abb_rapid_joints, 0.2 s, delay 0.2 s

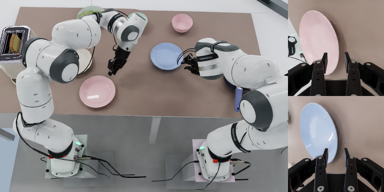R joints 19 -12 -1 -155 90 160 -24, 451 -239 68, 42 51 -75, -49 -57 -66, 36. L joints -21 24 -20 -102 11 83 -90, 385 169 66, -49 45 -75, 56 -50 -66, 35. Camera -254 -12 1130, 43 0 -90, 3 -100 1
T_ROB_R: MoveAbsJ [18.6,-11.7,-0.7,-155.2,90.0,160.2,-23.5], vmax, fine, tool0;
T_ROB_R: g_MoveTo 35.6;
T_ROB_L: MoveAbsJ [-21.5,24.2,-19.8,-101.9,10.7,83.3,-90.1], vmax, fine, tool0;
T_ROB_L: g_MoveTo 35.4;

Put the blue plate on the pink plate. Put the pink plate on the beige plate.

T_ROB_R: MoveAbsJ [19.1,-10.8,-1.1,-154.1,91.8,161.1,-25.2], vmax, fine, tool0;
T_ROB_R: g_MoveTo 36.2;
T_ROB_L: MoveAbsJ [-22.1,24.9,-19.3,-100.7,9.7,82.4,-91.2], vmax, fine, tool0;
T_ROB_L: g_MoveTo 36.2;
